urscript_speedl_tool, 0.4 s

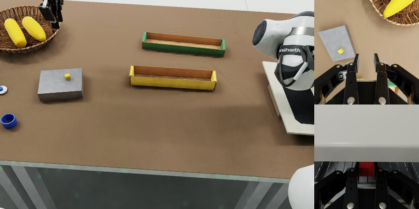R 595 602 666, 92 39 1, 2 -1 -100, 27. L -280 549 813, 0 100 0, 8 0 100, 35. Camera 721, 3 75 66, 100 -4 0

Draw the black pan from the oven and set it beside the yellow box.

speedl(in_tool([-0.031, -0.002, -0.104, 0.00, 0.00, 0.00]), a=5) # right
rq_move(255) # right
speedl(in_tool([0.000, 0.000, 0.000, 0.00, 0.00, 0.00]), a=5) # left
rq_move(151) # left
